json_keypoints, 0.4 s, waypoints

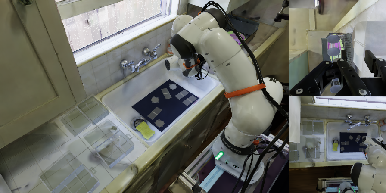R 455 -475 125, -24 -96 -17, 2 17 -99, 37. Camera -49 565 868, 51 -46 -73, -67 -74 0
{"arm": {"points": [484.0, -360.1, 145.0, 454.1, -479.5, 152.7, 455.5, -469.9, 96.8]}}

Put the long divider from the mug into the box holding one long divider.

{"arm": {"points": [485.7, -362.2, 133.6, 458.8, -482.4, 137.8, 460.9, -471.6, 82.4]}}
